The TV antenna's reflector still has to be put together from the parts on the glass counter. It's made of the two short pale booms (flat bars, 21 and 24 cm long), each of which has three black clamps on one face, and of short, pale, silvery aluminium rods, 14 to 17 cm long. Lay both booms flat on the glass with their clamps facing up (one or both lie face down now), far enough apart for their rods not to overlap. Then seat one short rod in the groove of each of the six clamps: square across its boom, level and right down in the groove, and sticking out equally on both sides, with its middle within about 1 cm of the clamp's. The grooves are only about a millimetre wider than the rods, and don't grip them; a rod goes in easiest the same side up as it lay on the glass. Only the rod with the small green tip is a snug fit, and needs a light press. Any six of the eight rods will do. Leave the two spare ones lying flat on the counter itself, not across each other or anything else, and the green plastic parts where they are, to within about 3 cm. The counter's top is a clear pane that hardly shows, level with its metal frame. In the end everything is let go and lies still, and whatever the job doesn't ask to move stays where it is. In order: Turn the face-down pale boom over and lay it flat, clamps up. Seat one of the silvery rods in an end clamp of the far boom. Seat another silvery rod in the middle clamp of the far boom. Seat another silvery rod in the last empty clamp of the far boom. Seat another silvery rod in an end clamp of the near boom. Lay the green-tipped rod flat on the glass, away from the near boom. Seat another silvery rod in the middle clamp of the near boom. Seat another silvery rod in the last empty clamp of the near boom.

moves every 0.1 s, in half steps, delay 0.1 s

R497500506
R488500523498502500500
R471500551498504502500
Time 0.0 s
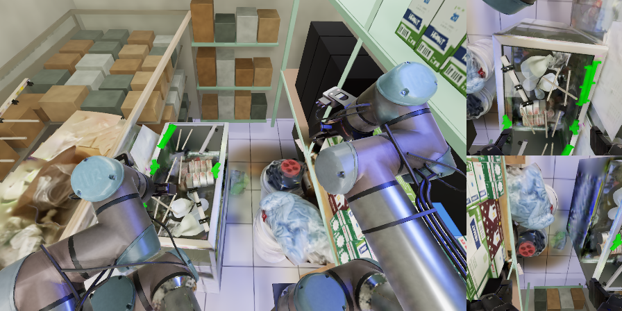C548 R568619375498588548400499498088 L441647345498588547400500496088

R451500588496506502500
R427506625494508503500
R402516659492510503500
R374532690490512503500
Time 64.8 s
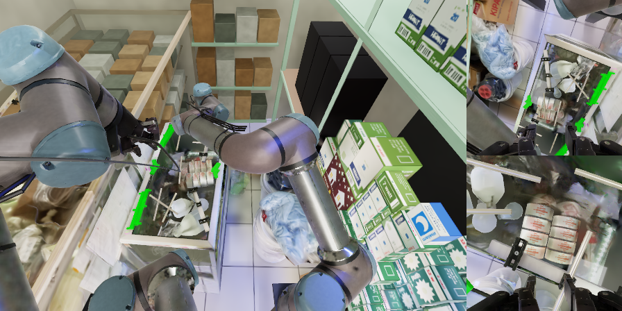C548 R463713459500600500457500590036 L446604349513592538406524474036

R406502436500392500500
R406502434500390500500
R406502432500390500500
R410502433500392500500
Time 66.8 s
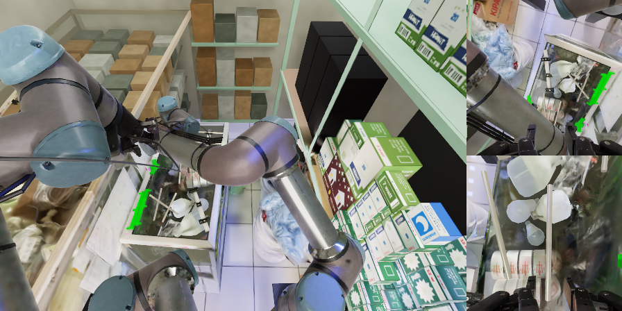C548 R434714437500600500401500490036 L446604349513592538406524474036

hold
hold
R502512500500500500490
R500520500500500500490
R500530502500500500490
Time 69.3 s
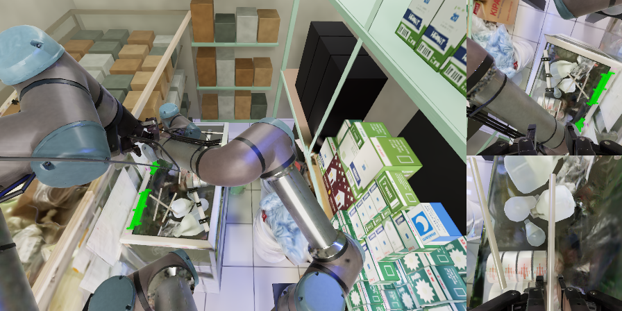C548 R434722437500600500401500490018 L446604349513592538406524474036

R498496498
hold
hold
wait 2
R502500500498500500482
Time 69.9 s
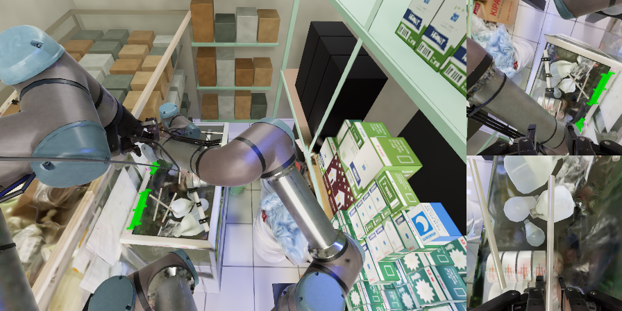C548 R434721437500600500401500490018 L446604349513592538406524474036

R502502500498500500482
R502502500498500500482
R500500502
R502502502500500500494
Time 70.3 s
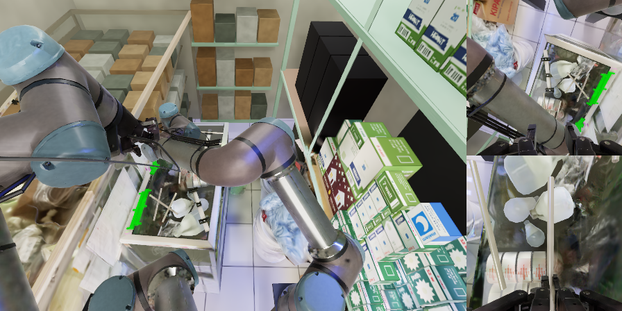C548 R434721436500600500401500490006 L446604349513592538406524474036

R502504502500500500494
R502504502500500500494
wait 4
R500490498
R500478498
R500468498
R500458498
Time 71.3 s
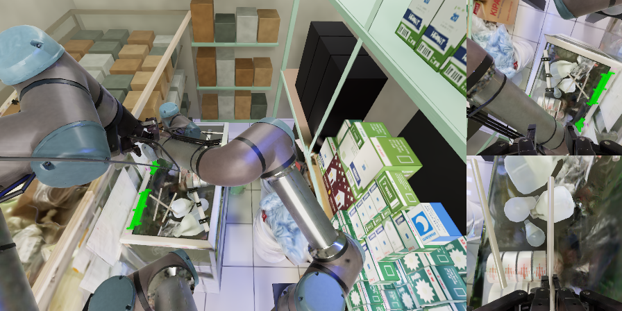C548 R434721437500600499401500490006 L446604349513592538406524474036

R498448500
R498448500
R498458500
R498468500
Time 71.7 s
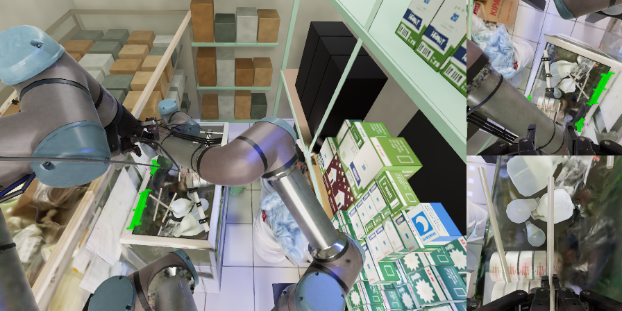C548 R434716437500600499401500490006 L446604349513592538406524474036

R498478500
R498486500
R498490500
R498494500
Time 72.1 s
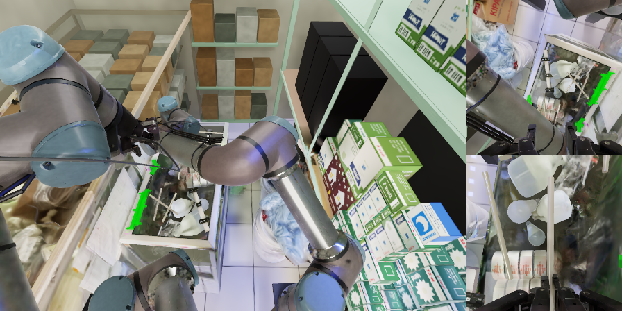C548 R434713437500600500401500490006 L446604349513592538406524474036

hold
hold
hold
hold
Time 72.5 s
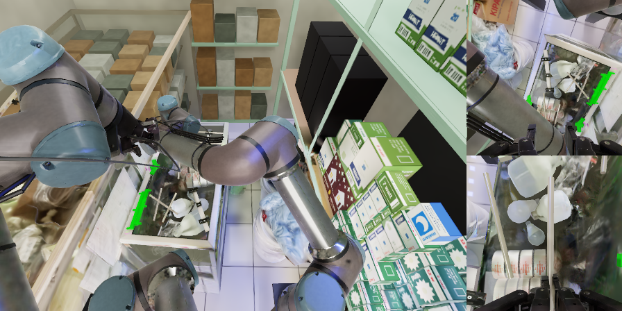C548 R434713437500600500401500490006 L446604349513592538406524474036

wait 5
R502504500500502500494
R508504503500508500494
R516504504500518500494
R525504509500528500494
R535502512500542500494
R543498516500552500494
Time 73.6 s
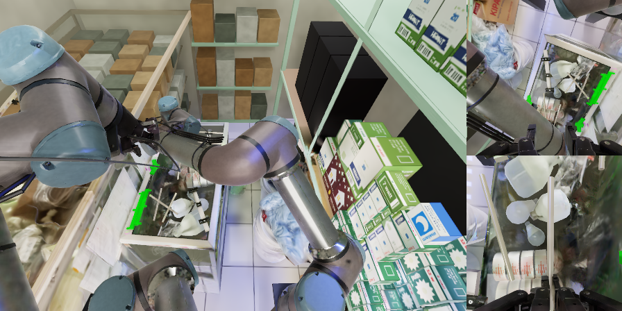C548 R436714437500600500400500498006 L446604349513592538406524474036

R550494519500564500494
R560494520500572500494
R566494521500582500494
R572496521502588500494
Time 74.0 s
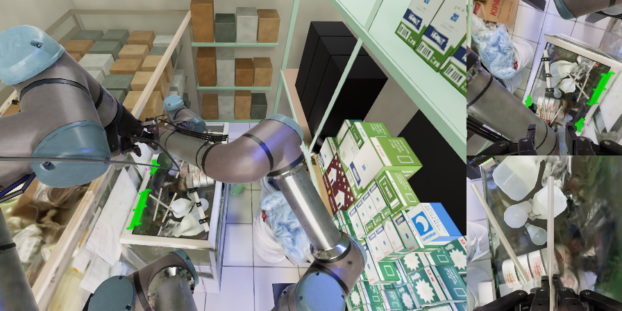C548 R442714439500600500403500525006 L446604349513592538406524474036

R576496522502594500494
R580496522502598500494
R582496520500600500494
R582496520500602500494
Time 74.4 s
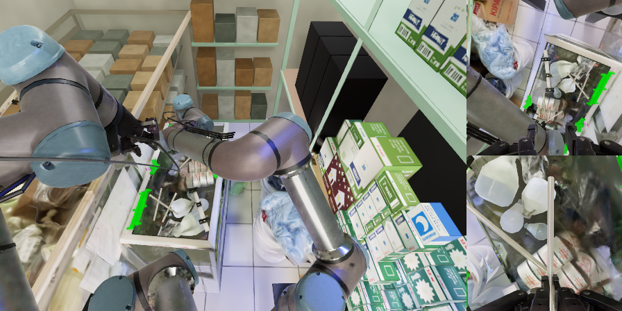C548 R451714442500600500420500560006 L446604349513592538406524474036

R583496518500600500494
R581496516500600500494
R579496514500596500494
R575496512502592500494
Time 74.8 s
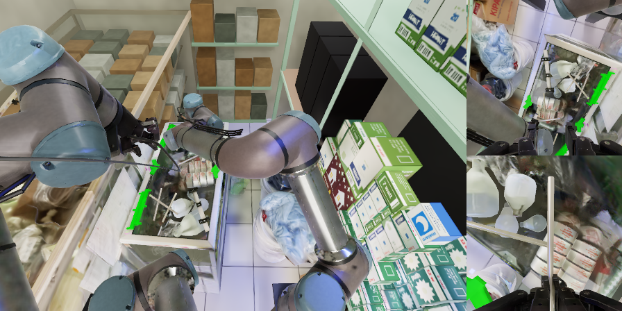C548 R460715444501600500452501588006 L446604349513592538406524474036

R571496511502586500494
R565496511502578500494
R558496508502570502494
R550496507500560502494
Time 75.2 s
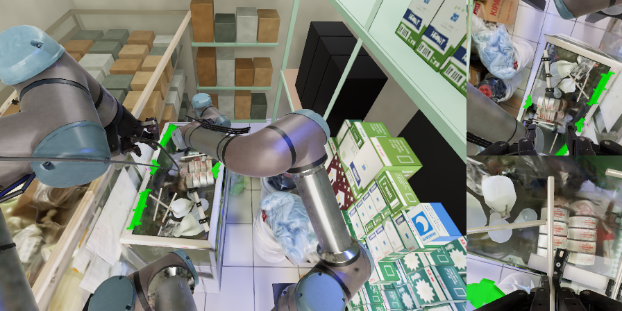C548 R469715445501600500485500599006 L446604349513592538406524474036

R540496506500548502494
R528496503500534502494
R518496502500522500494
R510496501500512500494
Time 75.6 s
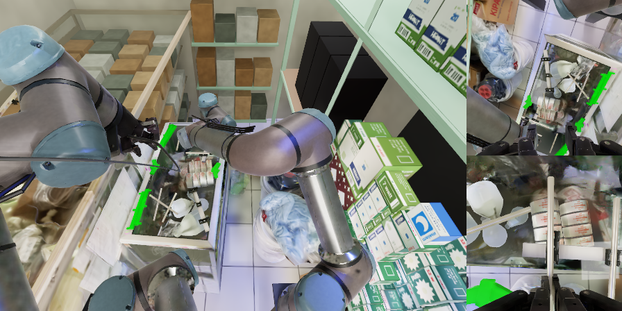C548 R473715445500600500504500600006 L446604349513592538406524474036

R506494501500506500494
R504494502
R504494502
R504496502
